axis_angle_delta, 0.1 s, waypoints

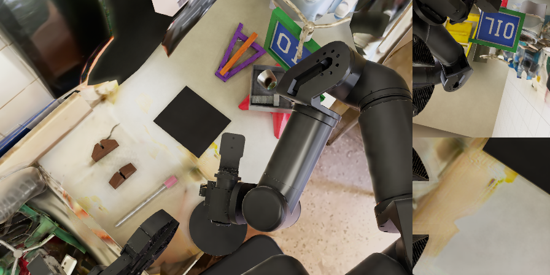R 281 -141 21, 17 -17 -97, -69 -72 0, 61. L 248 12 375, 27 -96 8, 22 14 97, 19. Camera 146 6 1040, 25 -18 -95, -57 -82 0

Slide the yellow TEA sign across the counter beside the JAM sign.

right position: 0.3 -0.2 1.7; rotation: 0.74 -0.63 -0.24 1.0; gripper: 6.4
left position: 0.0 0.0 0.0; rotation: 0.66 0.74 -0.09 0.2; gripper: 2.0
